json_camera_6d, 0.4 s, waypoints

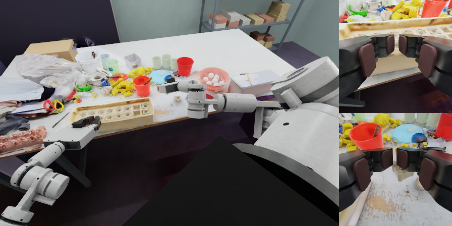R -38 -170 1024, -32 -16 93, 94 -20 29, 14. L -410 32 894, 4 -34 94, 100 1 -3, 22. Base. Head -42 48. Camera 785, -1 -67 -74
{"right": {"position": [-0.038, -0.170, 1.024], "rotation": [-0.145, -0.966, -0.216, 0.936, -0.205, 0.285], "gripper": 0.014}, "left": {"position": [-0.410, 0.032, 0.894], "rotation": [0.003, -0.942, -0.336, 0.999, 0.015, -0.033], "gripper": 0.022}, "base": [0.000, 0.000, 0.000], "head": [-0.735, 0.836]}

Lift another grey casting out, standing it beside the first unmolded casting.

{"right": {"position": [-0.032, -0.161, 1.041], "rotation": [-0.146, -0.965, -0.217, 0.937, -0.205, 0.283], "gripper": 0.014}, "left": {"position": [-0.410, 0.032, 0.894], "rotation": [0.003, -0.942, -0.336, 0.999, 0.015, -0.034], "gripper": 0.022}, "base": [0.000, 0.000, 0.000], "head": [-0.735, 0.836]}
